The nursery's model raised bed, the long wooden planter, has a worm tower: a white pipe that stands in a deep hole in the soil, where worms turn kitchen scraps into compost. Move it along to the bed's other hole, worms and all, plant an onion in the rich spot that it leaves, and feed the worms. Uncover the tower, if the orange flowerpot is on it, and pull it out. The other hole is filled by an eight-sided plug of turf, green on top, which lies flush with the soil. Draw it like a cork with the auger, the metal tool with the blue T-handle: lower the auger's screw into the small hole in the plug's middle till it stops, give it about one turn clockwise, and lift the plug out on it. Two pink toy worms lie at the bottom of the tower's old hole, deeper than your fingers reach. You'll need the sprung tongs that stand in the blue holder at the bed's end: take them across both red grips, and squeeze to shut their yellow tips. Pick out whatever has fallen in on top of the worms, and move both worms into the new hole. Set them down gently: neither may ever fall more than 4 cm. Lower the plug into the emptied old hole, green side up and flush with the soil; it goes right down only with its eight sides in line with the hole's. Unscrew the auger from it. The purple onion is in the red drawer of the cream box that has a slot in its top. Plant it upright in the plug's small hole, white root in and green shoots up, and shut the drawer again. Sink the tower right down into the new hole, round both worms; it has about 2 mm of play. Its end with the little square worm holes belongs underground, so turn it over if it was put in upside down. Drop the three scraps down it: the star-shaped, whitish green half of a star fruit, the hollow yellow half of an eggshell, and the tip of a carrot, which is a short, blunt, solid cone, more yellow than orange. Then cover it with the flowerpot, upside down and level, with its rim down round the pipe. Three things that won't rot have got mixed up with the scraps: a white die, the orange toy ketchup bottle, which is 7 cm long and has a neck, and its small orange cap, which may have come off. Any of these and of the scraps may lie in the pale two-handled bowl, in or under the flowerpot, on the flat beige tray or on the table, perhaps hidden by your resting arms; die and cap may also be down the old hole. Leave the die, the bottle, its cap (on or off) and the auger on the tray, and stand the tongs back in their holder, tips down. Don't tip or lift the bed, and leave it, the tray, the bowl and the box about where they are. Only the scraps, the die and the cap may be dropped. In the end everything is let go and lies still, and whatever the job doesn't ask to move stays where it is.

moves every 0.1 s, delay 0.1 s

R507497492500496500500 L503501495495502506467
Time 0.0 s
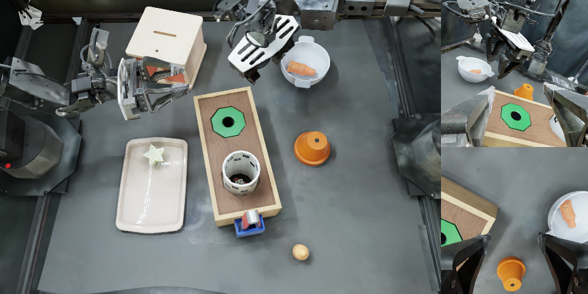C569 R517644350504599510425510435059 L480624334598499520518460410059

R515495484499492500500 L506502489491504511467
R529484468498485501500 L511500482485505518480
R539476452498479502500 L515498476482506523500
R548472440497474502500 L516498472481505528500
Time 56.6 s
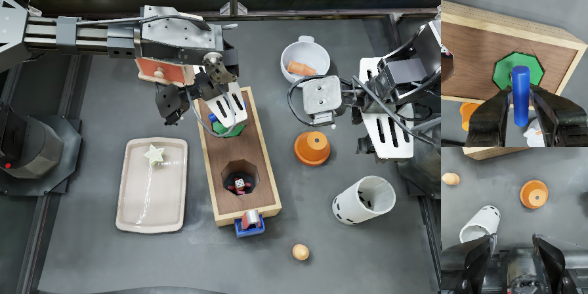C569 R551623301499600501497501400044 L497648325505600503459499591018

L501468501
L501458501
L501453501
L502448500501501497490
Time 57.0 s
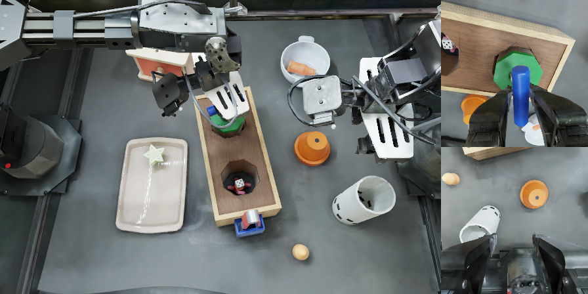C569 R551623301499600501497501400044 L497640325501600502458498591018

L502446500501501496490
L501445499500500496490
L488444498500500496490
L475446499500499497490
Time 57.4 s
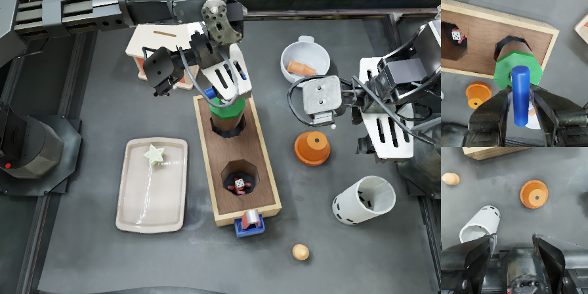C569 R551623301499600501497501400044 L496625326501600503458498591018

L459440501500497496490
L448434501500496496490
L443454504500494497490
L443478508500492498490
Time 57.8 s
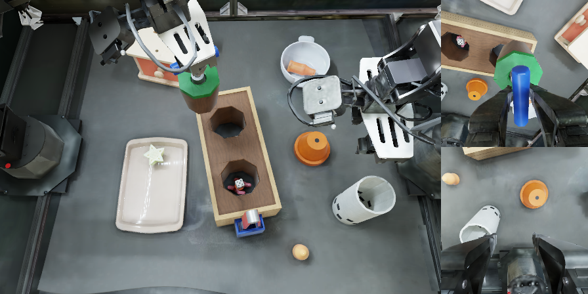C569 R551623301499600501497501400044 L482607327503600503455498589018

L452513513500490498490
L460536516500489498490
L466556518500489499490
L467565520500488499490
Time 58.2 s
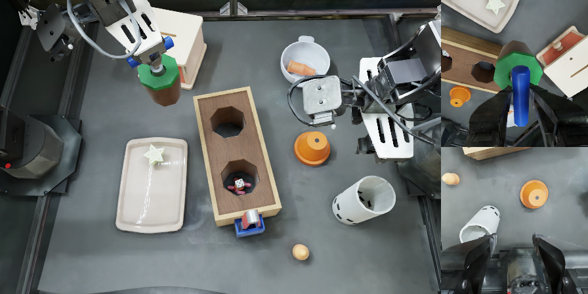C569 R551623301499600501497501400044 L465612333503600503445499584018

L467570520500488499490
L467571520500487499490
L477563514500490499490
L485554509501494499490
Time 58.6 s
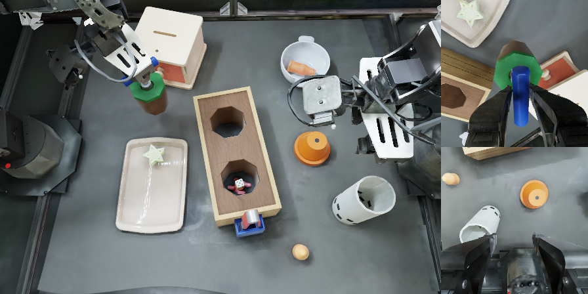C569 R551623301499600501497501400044 L454636341503600504434499575018

L494538503501497499490
L498528500
L500517499
L500510499
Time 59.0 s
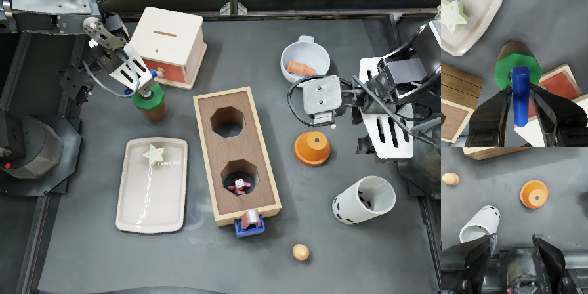C569 R551623301499600501497501400044 L451648343505600505431500573018

L500506499
L499506499
L500505499
L501505498
L500504498
L500504498
L500504498
L500504499
L500504498
L501504499
L501504499
L500503499
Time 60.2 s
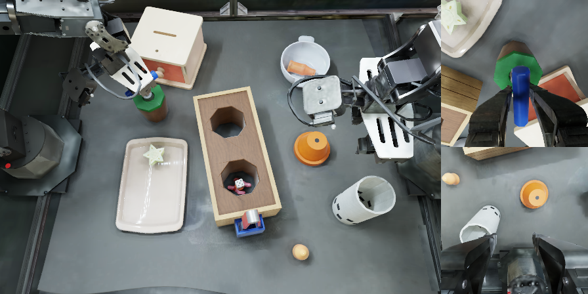C569 R551623301499600501497501400044 L451649343505600505431500572018

L501503498
L501503498
L501503498
L501503498
L500503498
L500503499
L500503498
L501503499499500500533
L501503498499500500533
L500503499500501501526
L500503499500500501507
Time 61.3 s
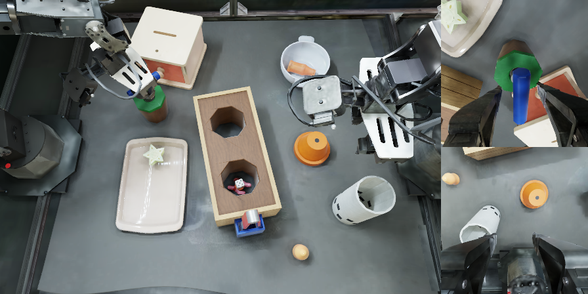C569 R551623301499600501497501400044 L452649343505600505431500572046

L500503499
L500503498
L500502498
L501502498
L500503497
L500492498
L499481497
L504461493499499499500
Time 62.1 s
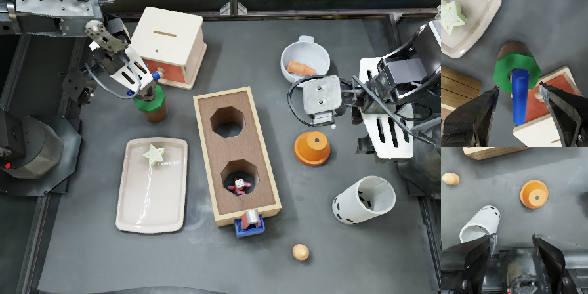C569 R551623301499600501497501400044 L451648343504600504431499572049

L509446491
L517436480498496498500
L524432471497493498500
L532437461496490498500
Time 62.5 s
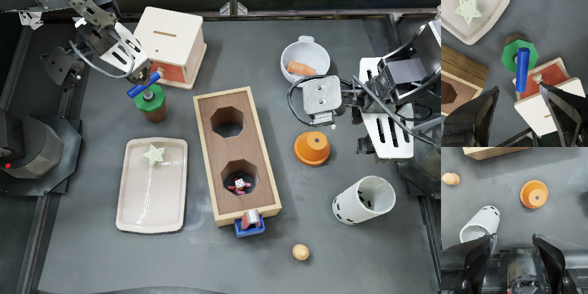C569 R551623301499600501497501400044 L453630339505600504426501568049

L537445456495488499500
L544468448495484501500
L549487441494481501500
L552507437493479502500
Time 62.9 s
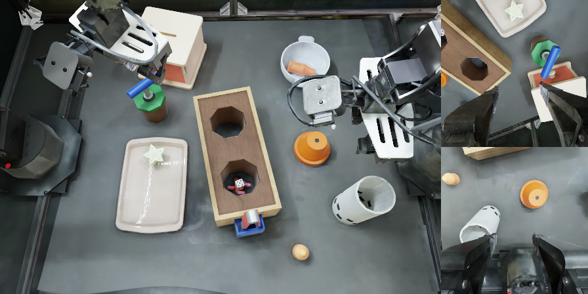C569 R551623301499600501497501400044 L466613325505600499414505551049

L553518437493478502500
L553523437493478502500
L552525437493478502500
L552524436493478501500
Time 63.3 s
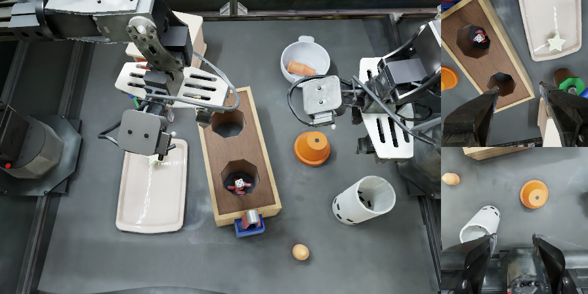C569 R551623301499600501497501400044 L484620304502600492402504522049

L552523435493477500500
L548521439493479500500
L544519442493481500500
L533512455495487500500
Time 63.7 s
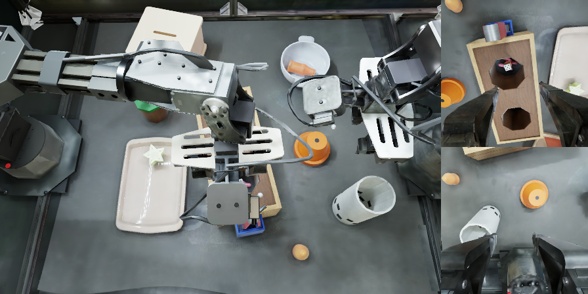C569 R551623301499600501497501400044 L501629284502599486400501491049

L523506466496491499500
L512499479497496498500
L505495487498499498500
L503492492498500498500
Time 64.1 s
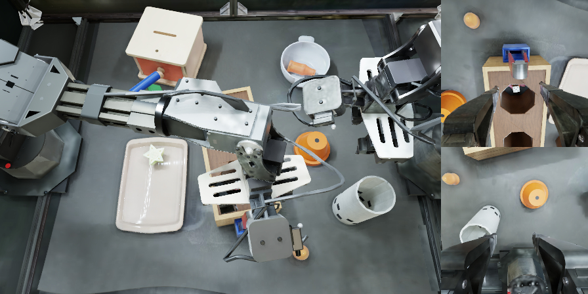C569 R551623301499600501497501400044 L508634276503599483402499480049

L502492492
L501493492
L501492493
L501493493
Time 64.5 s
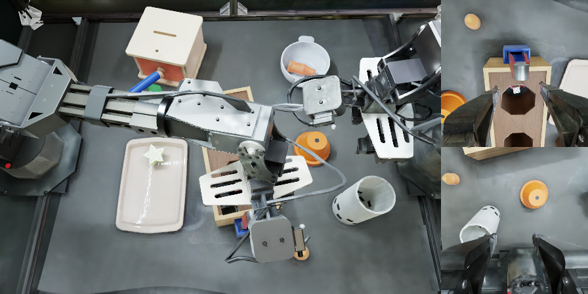C569 R551623301499600501497501400044 L508634275503598483402499480049

L501493493
L501493493
L501493493
L501493494
L500494493
L500493492
L500493493
L501493493
L500502489499501497500
L498513485
L498522484
L498524483498501498500
L499522485498501497500
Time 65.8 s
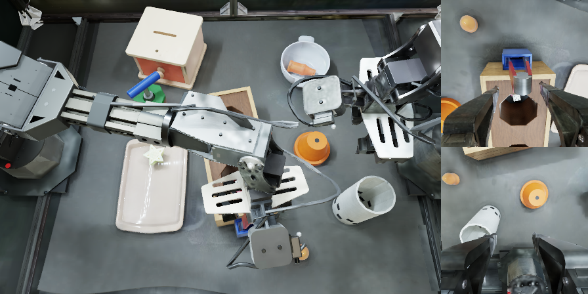C569 R551623301499600501497501400044 L508642273503599483402499480049

L501520486498501497500
L500509489
L499501491
L499496492
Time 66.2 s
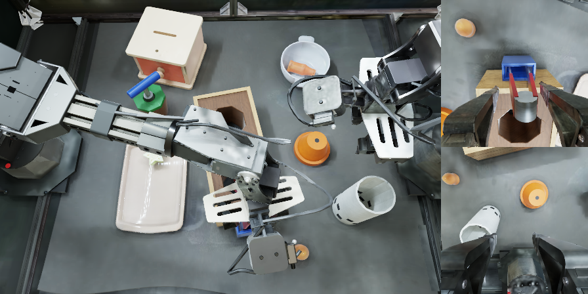C569 R551623301499600501497501400044 L509649272504598482402500479049

L499496492
L500496493
L499496492
L499496492
L499495492
L500494492
L500494493
L499495493
L499496494
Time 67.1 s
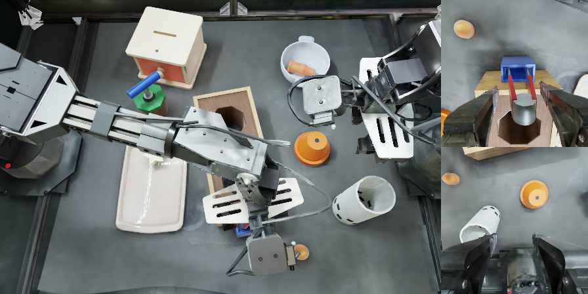C569 R551623301499600501497501400044 L508649271504598482402500479049

L499496495
L500495494
L500495494
L500495494499501499475
L500494495499501499475
L500495495499501499485
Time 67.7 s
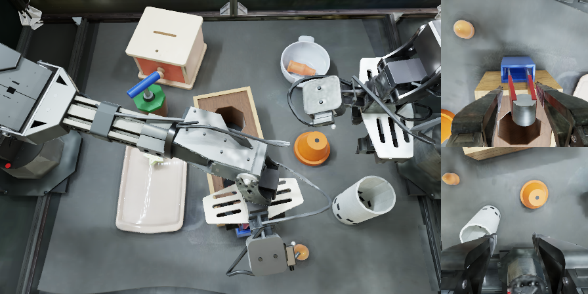C569 R551623301499600501497501400044 L508649271504598482402500479034

L500494494
L501494495
L500494494
L501495495
L500494494
L501494494
L501494494
L501495495
L501494494
L501494494
L501494494
L501495494
L501495494
L501495494
L501494494
L501496496
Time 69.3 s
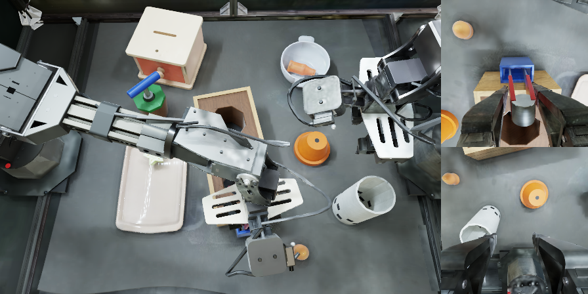C569 R551623301499600501497501400044 L508649271503598482402500480027

L501496496
L501496496
L501497496
L500496497
L500498497
L500497497
L500496497
L500497497
L500497497
L500498498
L500496497
L500498497
R509500495500494500500 L500488497
R518500492500489500500 L500477497
R535500484499479500500 L500460498
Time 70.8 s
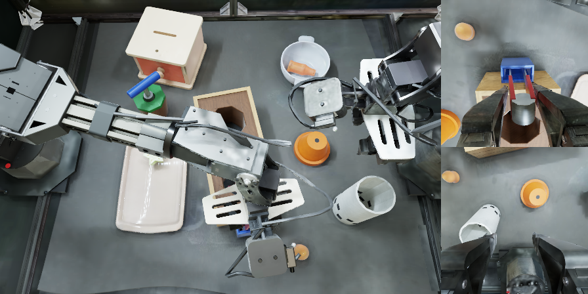C569 R553623300499600501501501400044 L508647270504598482402500480027

R547499480500473500500 L499447498
R543499481499476500500 L499442501
R534500486500481500500 L498445502
R518501493500491500500 L498462512500492500500
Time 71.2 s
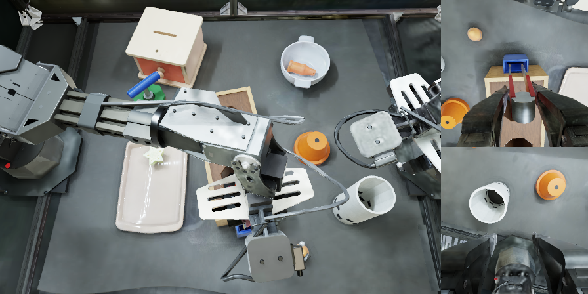C569 R566623293499600500529501404044 L508629270505598481402501481027

R508501498500496500500 L496475520500485500500
R502501500 L495487538500473500500
L493488555500464499500
L493491560500463498500
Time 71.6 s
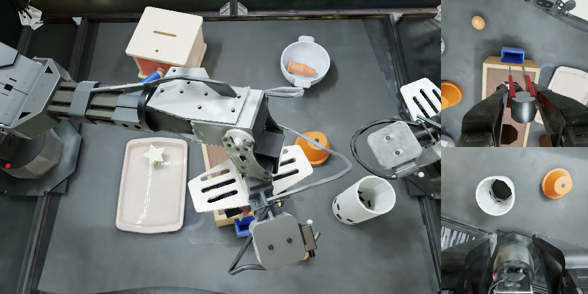C569 R569623292499600500534501406044 L506623275507598482407499462027

L492494556501466499500
L494499539501476499500
L495505525501485499500
L496504513501493499500
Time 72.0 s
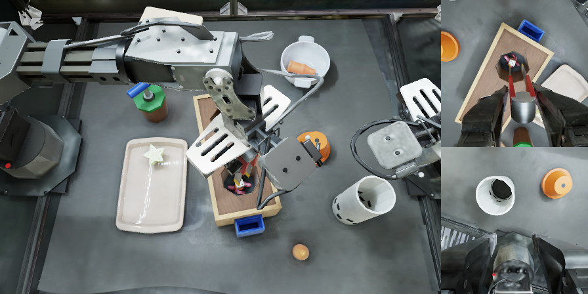C569 R569623292499600500534501406044 L505622291513598486426500432027

L498500509500496499500
L499496507
L499496507
L498496508
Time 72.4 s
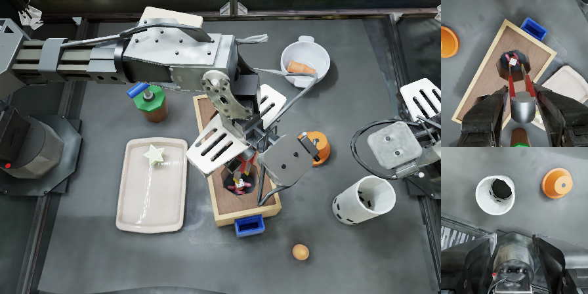C569 R569623292499600500535501406044 L504624291514598486428500431027

L498496509500497499500
L499495508
L499495508
L499495507
L499495508
L499496507
L499495507
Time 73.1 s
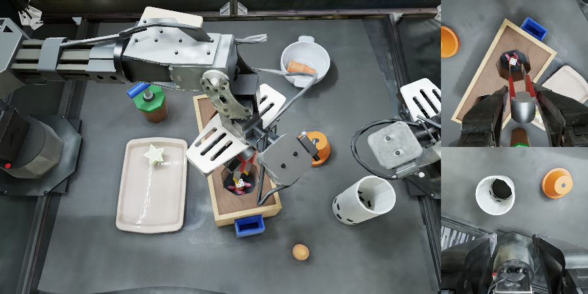C569 R569623292499600500535501406044 L504624292514598486428500430027

L499497506
L499499504
L499500502
hold
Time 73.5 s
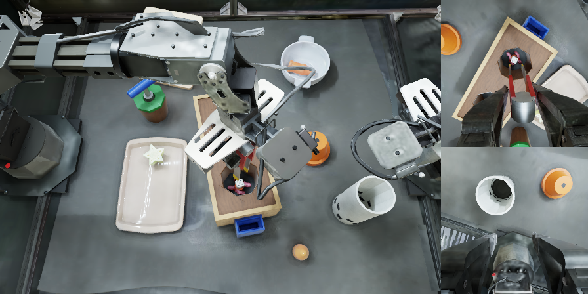C569 R569623292499600500535501406044 L504623293514598486429500430027

L500500502
L500499502
hold
L500499502
L500499502
L500499502
L500499502
L500500502
L500499502
L500498502500507500500
L500497502499514500500
L501495502498525499500
L502495502497533498500
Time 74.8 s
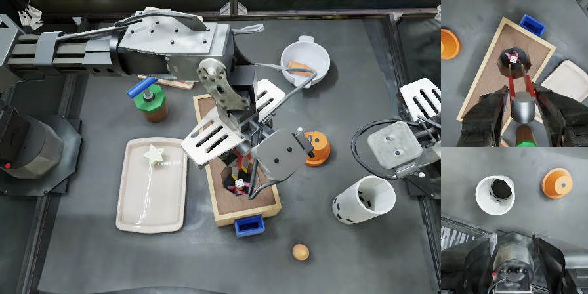C569 R569623292499600500535501406044 L503622293513598484421500439027

L503505502497527499500
L503514501498518501500
L503531500499508502500
L502545499499504502500
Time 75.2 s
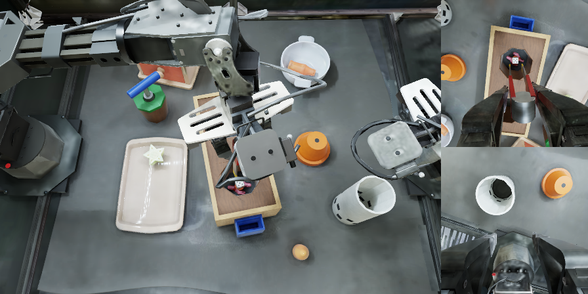C569 R569623292499600500535501406044 L504622294510597478407502464027

L501547499
L500539499
L500524501
L500515500
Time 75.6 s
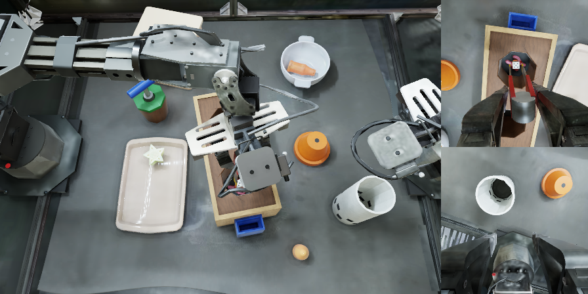C569 R569623292499600500535501406044 L504633293509597478406501466027

L500509500
L500508501
L500508500
L500508501
L500508500
L500508501
L500508500
L500508501
L500508500
L500508500
L500508500
L499512500501501502500
L498516501
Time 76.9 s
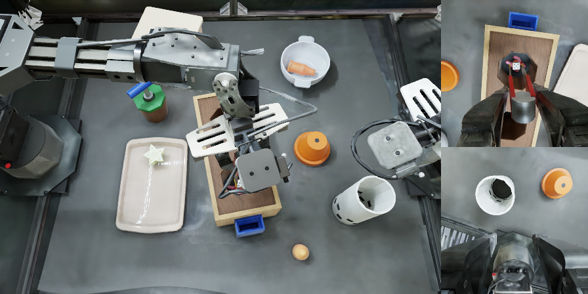C569 R569623292499600500535501406044 L504635293509597478406501466027

L499520501
L499521500
L499521500
L499521500
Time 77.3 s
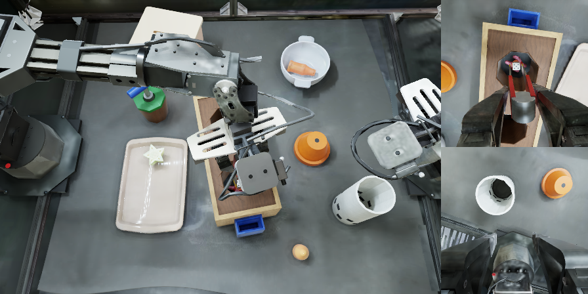C569 R569623292499600500535501406044 L504638294509597478406501466027

L499517500
L499513499
L499510499
L499511499
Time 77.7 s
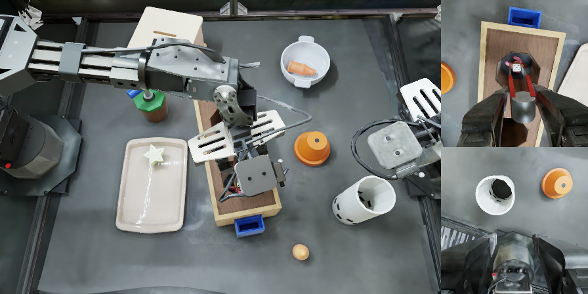C569 R569623292499600500535501406044 L504641294509597478406501466027

L499509500
L500510499
L499510499
L500509500
L499510499
L499510499
L499510499
L499509500
L500509500
L499510500
L499509500
L499509499
L499509499
L499509500
L499513500
L499515499
L500511500
L500507500
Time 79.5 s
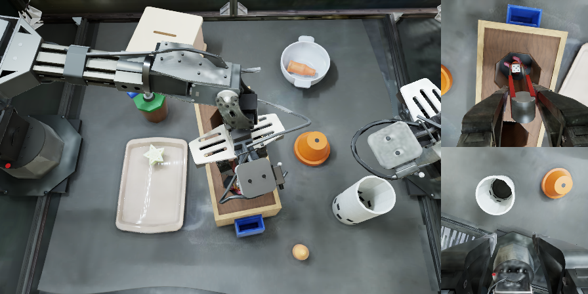C569 R569623292499600500535501406044 L504644294508597479406500466027

L500504498
L500503499
L499504499
L500503499
L500503499
L500502499
L500503499
L500503498
hold
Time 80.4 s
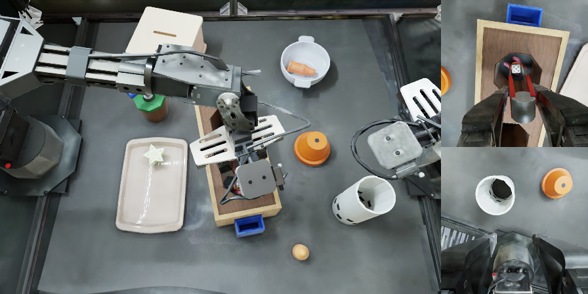C569 R569623292499600500535501406044 L504645294508597479406500466027

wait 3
L500497499
L500493499
L500490499
L502488499
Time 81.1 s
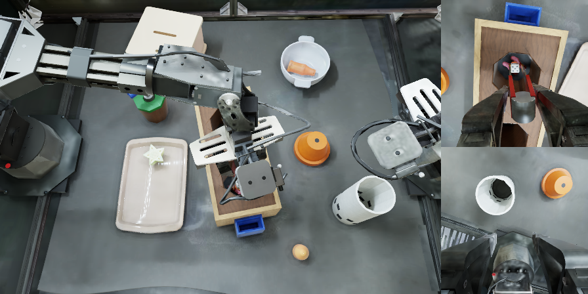C569 R569623292499600500535501406044 L503645294506598479406499467027

L502490500
L502492500
L502494500
L502494500
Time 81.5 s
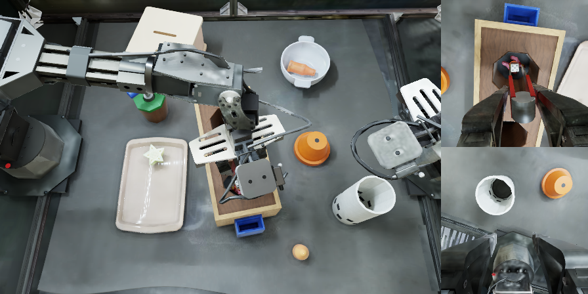C569 R569623292499600500535501406044 L503643294506598479406499467027

L501494500
L501496500
L501496500
L501496499
L501496500
L501496499
L501497500
L501496499
L501497500
L500497500
L501497500
L501496499
L501497499
L500497499
hold
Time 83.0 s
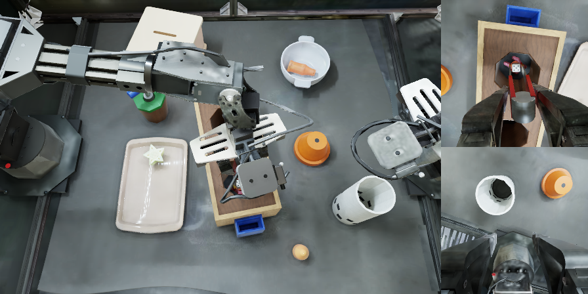C569 R569623292499600500535501406044 L504642294507597479406499467027

L499498500
hold
hold
L500498500
hold
hold
hold
L499499500500500500489
L499499500500500500489
L500499500500500500492
L499499500500500500492
L500499500500500500492
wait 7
L500489500
L500478500
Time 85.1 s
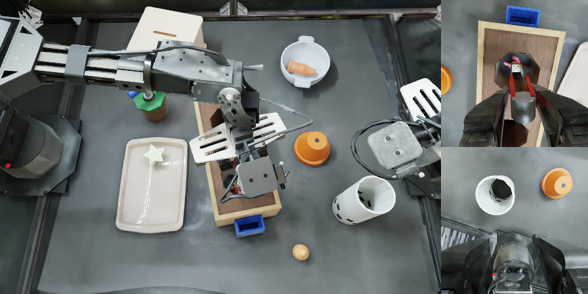C569 R569623292499600500535501406044 L504642294507597479406499467024

L499462500
L499449500
L494451499
L490459499
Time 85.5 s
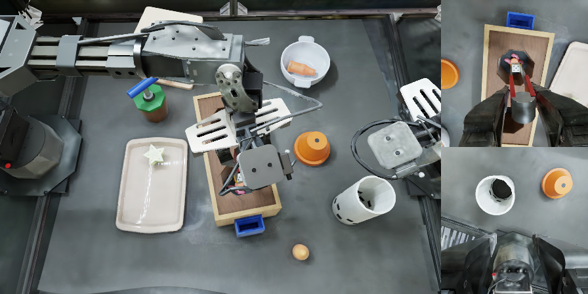C569 R569623292499600500535501406044 L504628294507597478406499467024

L474477495500503500490
L459489492500505500490
L448504489500506500490
L444516487500507501490
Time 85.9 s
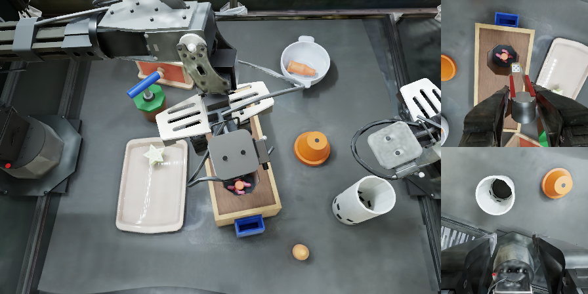C569 R569623292499600500535501406044 L494619293508597478405500469024

L445531487500507501490
L447542489500508502490
L450550490500508502490
L452552491500507502490
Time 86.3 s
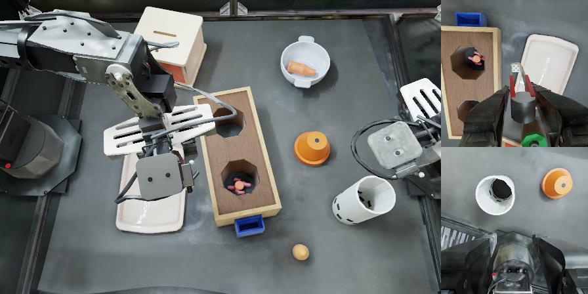C569 R569623292499600500535501406044 L475627289507597477403502476024

L466550493501505502490
L479547496501503503490
L490540499501502503490
L494533500501501503490
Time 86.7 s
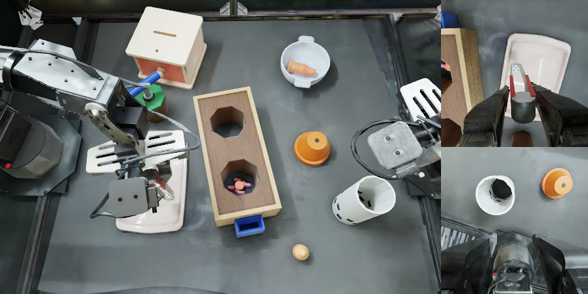C569 R569623292499600500535501406044 L465640287507597477402502481024

L496529500500501503490
L496527500501501504490
L495523500501501504490
L494519501501501505490
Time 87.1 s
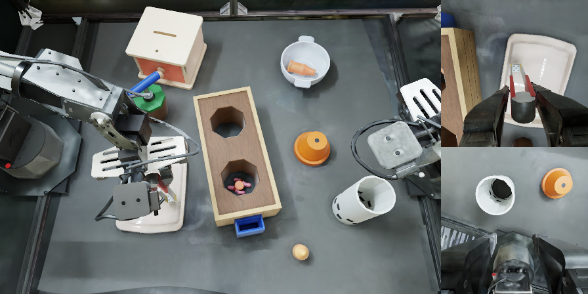C569 R569623292499600500535501406044 L465645287508597477402504481024

L495516501501501504490
L495515500501501504490
L495515500501501504490
L495514500501501505490
